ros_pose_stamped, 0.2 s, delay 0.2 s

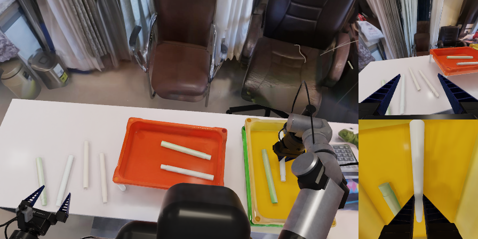R 449 -402 97, 0 0 -100, -5 -100 0, 22. L 209 475 249, 97 -19 -17, -19 -98 0, 103. Camera 7 2 1204, 48 5 -87, 8 -100 -1
right_pose: {position: {x: 0.4490, y: -0.4024, z: 0.0968}, orientation: {x: -1.000, y: 0.026, z: 0.000, w: 0.001}}
right_gripper: {position: 0.0215}
left_pose: {position: {x: 0.2091, y: 0.4748, z: 0.2485}, orientation: {x: 0.761, y: -0.073, z: 0.642, w: 0.061}}
left_gripper: {position: 0.1034}

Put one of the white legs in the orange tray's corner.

right_pose: {position: {x: 0.4485, y: -0.4025, z: 0.1081}, orientation: {x: -1.000, y: 0.026, z: 0.000, w: 0.001}}
right_gripper: {position: 0.0000}
left_pose: {position: {x: 0.2092, y: 0.4745, z: 0.2486}, orientation: {x: 0.761, y: -0.073, z: 0.642, w: 0.061}}
